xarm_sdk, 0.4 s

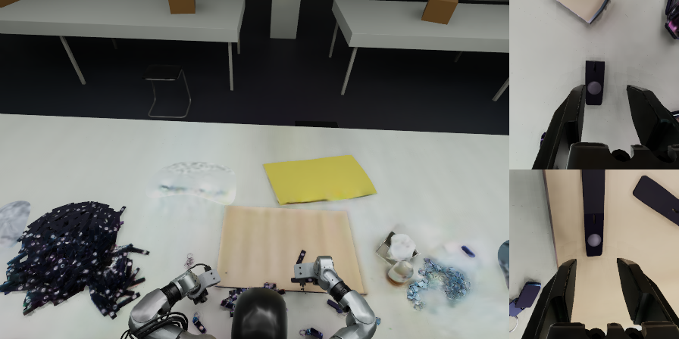R 327 -196 43, 15 0 -99, 99 6 15, 37. L 231 219 30, 8 -14 -99, -82 -57 1, 37. Camera -101 22 1073, 68 4 -73, 8 -100 2
right.set_servo_cartesian([326.5, -196.4, 43.4, 171.5, 0.3, 93.2])
right.set_gripper_position(382)
left.set_servo_cartesian([230.8, 219.5, 29.5, 179.3, -9.5, -55.4])
left.set_gripper_position(389)

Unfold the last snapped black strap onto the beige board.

right.set_servo_cartesian([326.4, -196.5, 43.3, 171.6, 0.3, 93.0])
right.set_gripper_position(397)
left.set_servo_cartesian([229.9, 228.1, 28.9, 179.8, -9.8, -55.9])
left.set_gripper_position(395)
